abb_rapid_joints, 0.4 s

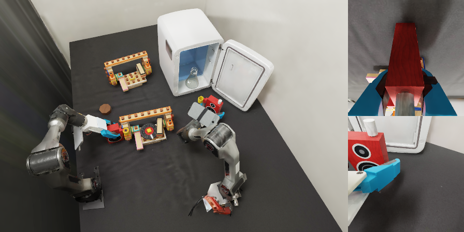R joints 25 111 -47 94 -69 105, 431 -299 59, 71 -62 -34, -66 -75 0, 112. L joints 88 87 -54 -32 67 57, 287 223 82, 12 -48 -87, 96 28 -2, 34. Camera -191 -45 1030, 51 -3 -86, -3 -100 1
T_ROB_R: MoveAbsJ [24.7,110.8,-47.1,94.0,-69.3,104.6], vmax, fine, tool0;
T_ROB_R: g_MoveTo 112.5;
T_ROB_L: MoveAbsJ [88.0,86.6,-54.3,-32.2,66.9,57.3], vmax, fine, tool0;
T_ROB_L: g_MoveTo 34.4;

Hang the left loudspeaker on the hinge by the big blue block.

T_ROB_R: g_MoveTo 113.1;
T_ROB_L: MoveAbsJ [88.0,86.1,-53.8,-31.8,66.9,57.1], vmax, fine, tool0;
T_ROB_L: g_MoveTo 46.0;
